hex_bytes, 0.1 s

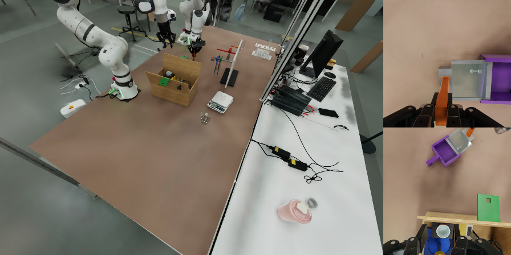R -132 560 1146, 15 98 12, 96 -12 -24, 45. L 73 759 1411, -3 99 12, -93 1 -36, 15. Camera 868, 5 81 59, 100 -7 0

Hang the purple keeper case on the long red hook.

8F67898377848999837D3800800800800800800FFF
